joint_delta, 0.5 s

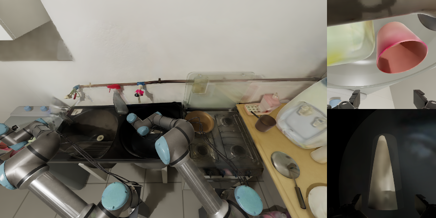R joints 132 -26 60 -123 -110 -40, 568 253 -111, 21 -28 -94, -96 10 -25, 87. L joints 150 -27 48 -160 -84 8, 375 1262 133, 28 70 -65, -85 50 17, 88. Camera -106 58 970, 66 4 -75, 3 -100 -2

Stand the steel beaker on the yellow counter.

R494521488490500493501
